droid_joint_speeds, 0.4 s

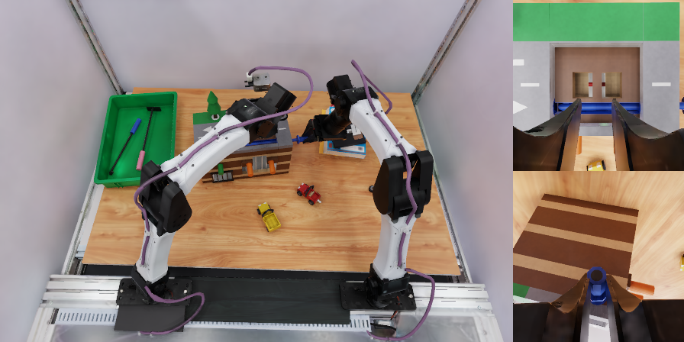R joints 14 117 108 -64 -13 95, 432 -124 149, 21 27 -94, -96 -15 -26, 16. L joints -43 117 118 -55 -37 -39, 419 28 223, 75 11 -65, 15 -99 0, 27. Camera -164 19 960, 51 1 -86, 2 -100 0

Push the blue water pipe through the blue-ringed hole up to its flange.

[0.04, 0.01, 0.01, 0.00, 0.01, 0.04, 1.00, 0.00, 0.00, 0.00, 0.00, 0.00, 0.00, 0.70]
